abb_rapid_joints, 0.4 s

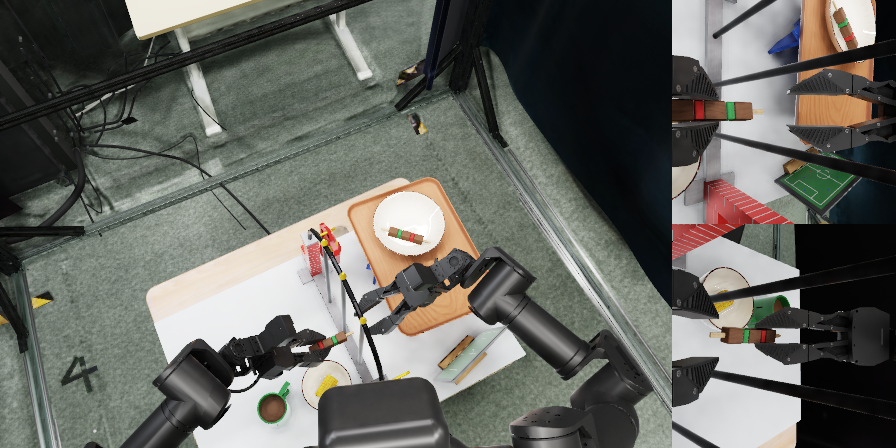R joints -22 -46 36 -108 -17 15 75, 340 -35 189, -26 78 -57, 95 32 1, 37. L joints 3 53 -18 -144 23 56 -35, 303 65 168, 22 -66 -72, -95 -32 0, 21. Camera 17 39 1359, 44 -3 -90, -11 -99 -2
T_ROB_R: MoveAbsJ [-21.7,-46.5,36.0,-108.3,-17.1,14.5,75.3], vmax, fine, tool0;
T_ROB_R: g_MoveTo 37.4;
T_ROB_L: MoveAbsJ [3.5,53.4,-18.0,-144.1,23.4,56.5,-34.6], vmax, fine, tool0;
T_ROB_L: g_MoveTo 21.0;

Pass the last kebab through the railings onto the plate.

T_ROB_R: MoveAbsJ [-21.4,-45.1,37.2,-108.2,-15.9,15.0,74.2], vmax, fine, tool0;
T_ROB_R: g_MoveTo 36.4;
T_ROB_L: MoveAbsJ [-3.4,49.1,-24.4,-143.2,21.7,61.1,-33.6], vmax, fine, tool0;
T_ROB_L: g_MoveTo 0.0;
